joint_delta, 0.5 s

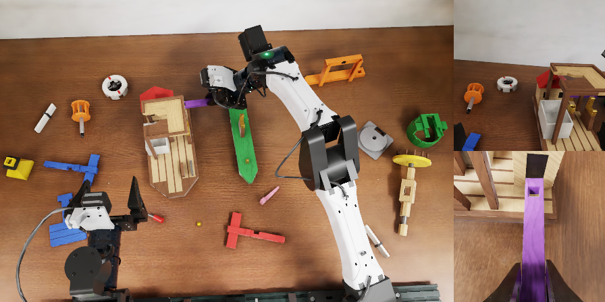R joints 19 156 139 -55 -43 -73, 506 48 63, -3 71 -70, 99 13 10, 16. L joints 3 1 1 -4 3 -5, 246 251 196, 100 0 -8, 1 -100 9, 95. Camera 19 32 914, 37 -2 -93, -4 -100 0

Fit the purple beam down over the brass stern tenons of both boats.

R499490461540503503484
